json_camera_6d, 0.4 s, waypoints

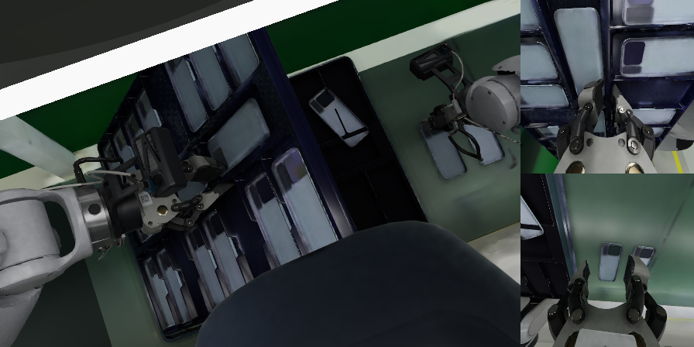R 349 -110 964, -10 1 100, 88 -47 9, 64. L -50 9 640, 87 -27 41, 37 91 -19, 10. Camera 1003, 0 -20 -98
{"right": {"position": [0.349, -0.110, 0.964], "rotation": [-0.471, -0.881, -0.040, 0.877, -0.472, 0.089], "gripper": 0.064}, "left": {"position": [-0.050, 0.009, 0.640], "rotation": [0.316, -0.320, -0.893, 0.371, 0.908, -0.194], "gripper": 0.010}}

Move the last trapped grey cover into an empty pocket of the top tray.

{"right": {"position": [0.289, -0.113, 0.964], "rotation": [-0.537, -0.843, -0.041, 0.836, -0.538, 0.109], "gripper": 0.064}, "left": {"position": [-0.050, 0.009, 0.640], "rotation": [0.317, -0.320, -0.893, 0.371, 0.908, -0.194], "gripper": 0.000}}
